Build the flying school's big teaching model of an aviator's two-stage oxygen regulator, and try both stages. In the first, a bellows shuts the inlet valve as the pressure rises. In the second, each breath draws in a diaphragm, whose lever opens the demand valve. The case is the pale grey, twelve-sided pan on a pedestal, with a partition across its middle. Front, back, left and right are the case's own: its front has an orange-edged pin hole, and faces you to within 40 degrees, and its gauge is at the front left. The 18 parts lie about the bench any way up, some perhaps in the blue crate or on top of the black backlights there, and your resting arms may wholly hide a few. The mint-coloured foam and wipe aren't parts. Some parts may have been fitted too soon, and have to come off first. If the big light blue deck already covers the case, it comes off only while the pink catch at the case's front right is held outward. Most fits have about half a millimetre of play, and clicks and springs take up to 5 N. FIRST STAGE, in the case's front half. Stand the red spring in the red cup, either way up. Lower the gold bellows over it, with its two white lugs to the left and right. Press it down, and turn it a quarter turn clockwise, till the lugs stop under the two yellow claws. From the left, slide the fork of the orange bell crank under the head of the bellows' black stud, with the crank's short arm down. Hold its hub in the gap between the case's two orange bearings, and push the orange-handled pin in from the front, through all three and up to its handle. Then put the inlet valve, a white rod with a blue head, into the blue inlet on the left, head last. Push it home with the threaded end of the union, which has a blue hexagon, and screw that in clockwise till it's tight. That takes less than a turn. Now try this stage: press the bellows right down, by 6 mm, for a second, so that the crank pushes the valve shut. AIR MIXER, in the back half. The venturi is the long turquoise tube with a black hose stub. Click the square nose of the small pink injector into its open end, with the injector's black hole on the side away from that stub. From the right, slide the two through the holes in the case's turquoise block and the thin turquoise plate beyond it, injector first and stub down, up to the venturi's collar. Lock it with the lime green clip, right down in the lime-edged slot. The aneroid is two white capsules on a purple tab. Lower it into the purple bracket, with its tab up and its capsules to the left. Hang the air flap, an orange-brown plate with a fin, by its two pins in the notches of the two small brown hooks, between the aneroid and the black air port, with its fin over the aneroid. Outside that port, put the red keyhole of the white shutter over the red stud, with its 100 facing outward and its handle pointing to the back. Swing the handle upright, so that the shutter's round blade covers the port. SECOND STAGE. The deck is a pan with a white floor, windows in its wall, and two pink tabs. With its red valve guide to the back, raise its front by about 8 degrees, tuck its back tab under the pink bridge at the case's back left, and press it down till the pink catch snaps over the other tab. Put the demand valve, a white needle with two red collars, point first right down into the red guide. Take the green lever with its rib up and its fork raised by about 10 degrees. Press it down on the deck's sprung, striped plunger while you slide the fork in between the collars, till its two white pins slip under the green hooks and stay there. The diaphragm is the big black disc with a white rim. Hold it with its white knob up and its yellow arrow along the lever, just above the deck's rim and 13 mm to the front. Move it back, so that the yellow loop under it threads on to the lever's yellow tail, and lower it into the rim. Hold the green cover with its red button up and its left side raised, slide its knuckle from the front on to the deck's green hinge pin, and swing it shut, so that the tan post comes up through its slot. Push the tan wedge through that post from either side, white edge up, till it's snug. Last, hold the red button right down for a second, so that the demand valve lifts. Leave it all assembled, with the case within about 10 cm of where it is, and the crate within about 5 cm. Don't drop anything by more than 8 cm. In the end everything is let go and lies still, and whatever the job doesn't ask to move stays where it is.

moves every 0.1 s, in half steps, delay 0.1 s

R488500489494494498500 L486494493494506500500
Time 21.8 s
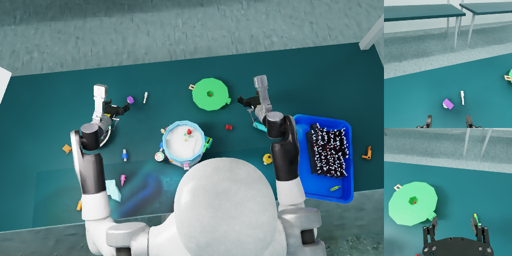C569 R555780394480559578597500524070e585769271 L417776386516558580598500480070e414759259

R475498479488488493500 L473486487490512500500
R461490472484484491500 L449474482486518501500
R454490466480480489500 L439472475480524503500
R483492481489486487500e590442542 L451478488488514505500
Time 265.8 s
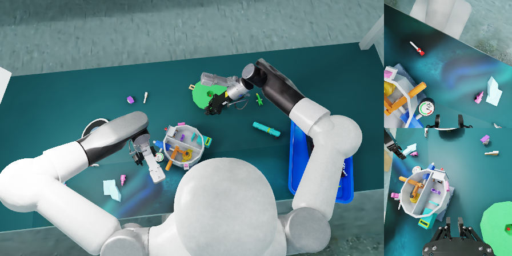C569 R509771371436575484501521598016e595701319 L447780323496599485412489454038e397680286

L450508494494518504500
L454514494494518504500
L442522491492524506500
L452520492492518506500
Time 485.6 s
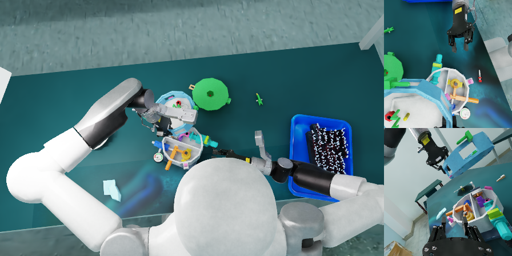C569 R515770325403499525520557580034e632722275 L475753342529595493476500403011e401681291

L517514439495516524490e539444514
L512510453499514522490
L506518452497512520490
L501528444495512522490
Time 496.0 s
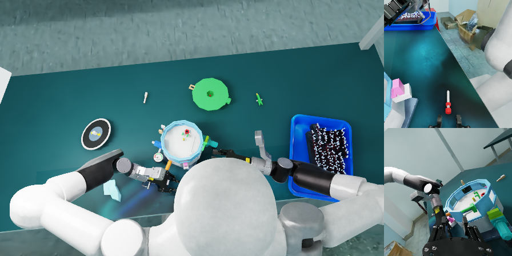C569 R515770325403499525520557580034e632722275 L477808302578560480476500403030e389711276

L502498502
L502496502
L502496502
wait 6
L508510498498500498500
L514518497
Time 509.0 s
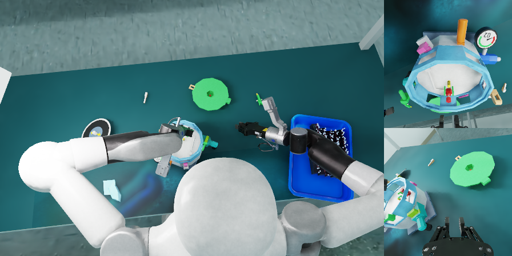C569 R544784362430554546571544556021e634714275 L487768353518587545407500537021e407683298

R534508552497510482500
R539514556495512480500
R534508554495512482500
R534510552495510482500e485520525
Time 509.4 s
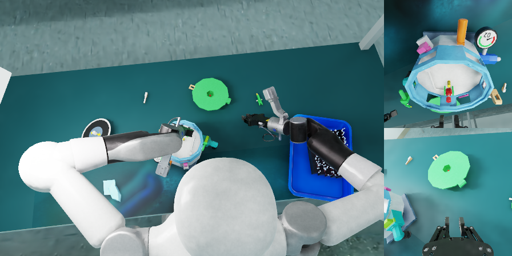C569 R552788373443566549581534547021e632715280 L487768353518587545407500537021e407683298

R537512558495512480500e481522529
R536516550495512482500
R532514550495510482500
R539512558493512478500
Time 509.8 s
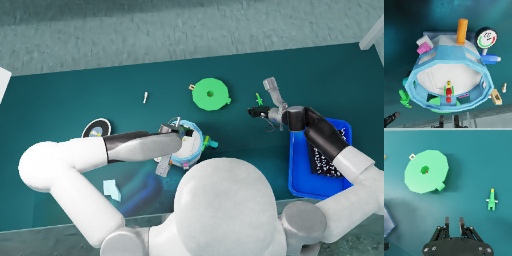C569 R560791383458575550589524539021e629718286 L487768353518587545407500537021e407683298

R534510552495510482500
R530508553497510482500
R539516556493512478500
R532514550495510482500
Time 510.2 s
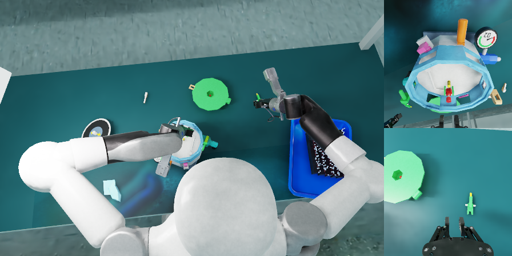C569 R569794394474583549595511531021e623720294 L487768353518587545407500537021e407683298

R522520541497508486500
R518528533497506488500
R513528527496504492500
R511522521496504494500
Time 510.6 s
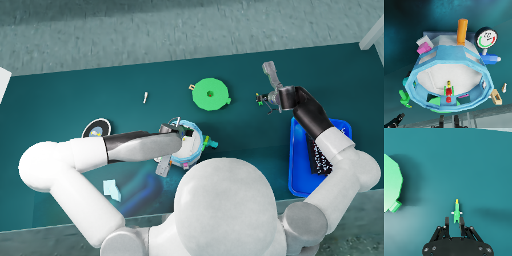C569 R574799402486586548597502525021e616721301 L487768353518587545407500537021e407683298

R506512510
R500512504
R502516504
R500520504
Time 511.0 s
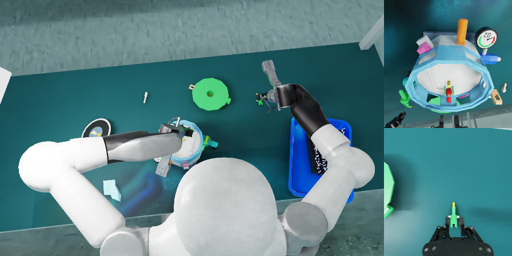C569 R575802405488587547597500524021e613722304 L487768353518587545407500537021e407683298

R500520502
R500518500
R500518500
R500516502
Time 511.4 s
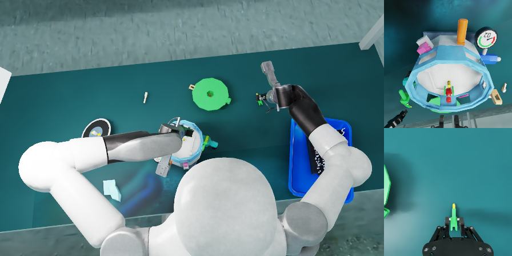C569 R575805406488587547597500524021e612723304 L487768353518587545407500537021e407683298

R500512500
R500506498
R500504498
hold
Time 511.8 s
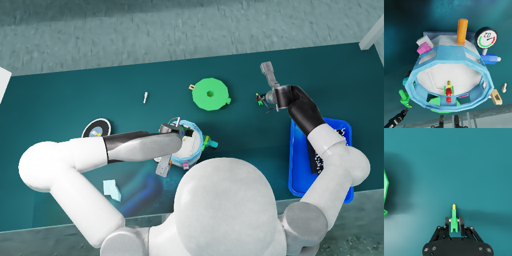C569 R574806406488587547597500524021e611724305 L487768353518587545407500537021e407683298

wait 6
R502512506
R502520510
R500516506
R498512506
R498512506
